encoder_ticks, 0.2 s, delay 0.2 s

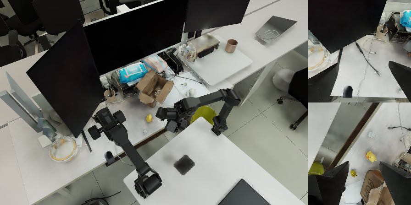R joints 65 90 79 -58 18 -61, 198 -5 180, 42 19 -89, 74 50 45, 52. L joints 0 72 80 -49 1 0, 352 298 300, 75 -3 -66, -2 -100 2, 85. Camera -224 422 1230, 45 -36 -82, -62 -78 0
2791,3071,2945,1392,2251,1349,52,2043,2865,2957,1488,2060,2046,85

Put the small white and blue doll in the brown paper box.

2762,3198,3078,1346,2215,1635,52,2043,2865,2957,1488,2060,2046,85
